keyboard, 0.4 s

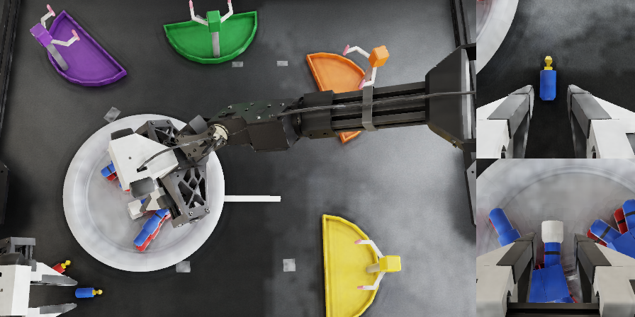R -144 737 154, -62 74 -27, -40 -1 91, 28. L -248 763 13, 65 76 3, 6 -1 -100, 26. Camera 802, 0 96 28, 100 0 0

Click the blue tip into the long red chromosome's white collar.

R> x1 L> d6 f17 w1
